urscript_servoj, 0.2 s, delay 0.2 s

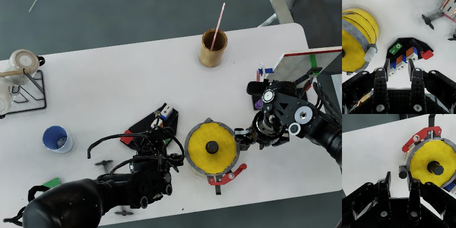R joints 116 -28 -49 79 14 43 -43, 342 -232 231, -10 3 -99, 19 98 1, 36. L joints -124 -4 42 -95 -20 4 27, 346 26 200, 30 -9 -95, 3 100 -8, 35. Camera 184 16 1219, 27 -4 -96, -14 -99 0
servoj([2.0171, -0.4851, -0.8565, 1.3869, 0.2457, 0.7558, -0.7560]) # right
rq_move(152) # right
servoj([-2.1589, -0.0781, 0.7322, -1.6578, -0.3518, 0.0740, 0.4694]) # left
rq_move(154) # left

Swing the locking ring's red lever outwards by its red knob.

servoj([2.0479, -0.4120, -0.9387, 1.4265, 0.3292, 0.7598, -0.7088]) # right
rq_move(151) # right
servoj([-2.1591, -0.1376, 0.6720, -1.6099, -0.1715, 0.0384, 0.4905]) # left
rq_move(151) # left
